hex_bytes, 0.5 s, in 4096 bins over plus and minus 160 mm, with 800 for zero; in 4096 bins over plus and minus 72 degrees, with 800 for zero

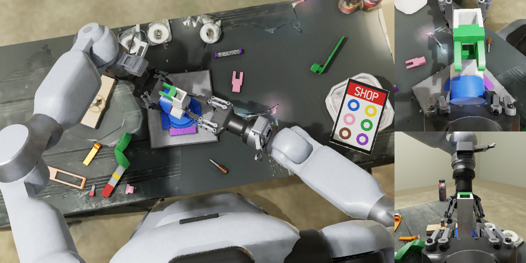R -24 1294 285, -86 25 44, 45 -2 89, 39. L -82 1378 314, 51 82 -26, -45 0 -89, 64. Camera 1500, 0 99 16, 100 0 0

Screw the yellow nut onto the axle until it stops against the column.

9478324FB8586FF7918FB800800800800800800C09
